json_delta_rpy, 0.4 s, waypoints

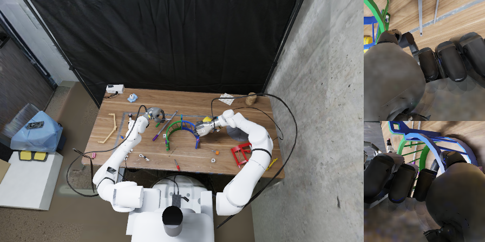R 559 -94 128, 66 42 -62, 48 -87 -7, 6, tips -65 -155 226, -65 -168 226, -31 -138 134, -12 -143 127, 7 -146 125. L 596 147 185, 2 -32 -95, 99 12 -2, 19, tips -50 156 218, -50 185 219, -18 147 127, 0 153 117, 17 159 112. Camera -125 -11 1378, 51 2 -86, 5 -100 1

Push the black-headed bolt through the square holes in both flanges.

{"right": {"position": {"x": -0.3, "y": 0.6, "z": 0.0}, "rotation": {"roll": -0.4, "pitch": 0.0, "yaw": 0.0}, "grip": 0.00, "thumb": {"thumb_x": 0.2, "thumb_y": 0.2, "thumb_z": 0.2}, "index": {"index_x": 0.2, "index_y": 0.5, "index_z": -0.2}, "little": {"little_x": 0.0, "little_y": -0.1, "little_z": -0.1}}, "left": {"position": {"x": 36.7, "y": -33.2, "z": -10.0}, "rotation": {"roll": -1.1, "pitch": 0.0, "yaw": 2.6}, "grip": 0.00, "thumb": {"thumb_x": 0.0, "thumb_y": -0.1, "thumb_z": 0.0}, "index": {"index_x": 0.0, "index_y": -0.1, "index_z": 0.0}}}
